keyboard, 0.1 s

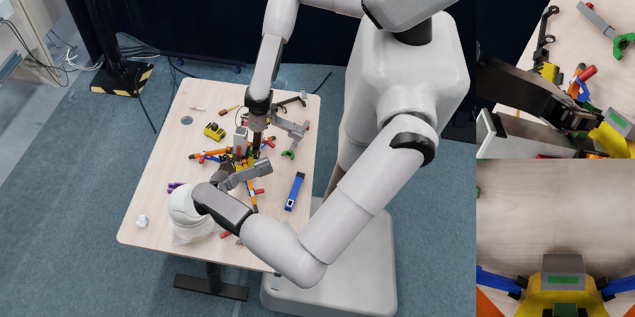R 64 1013 776, -1 100 0, -24 0 -97, 18. L -18 967 712, 18 51 84, 40 75 -53, 0. Camera 1121, 0 80 60, 100 0 0

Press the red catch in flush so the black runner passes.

R> d1 z15
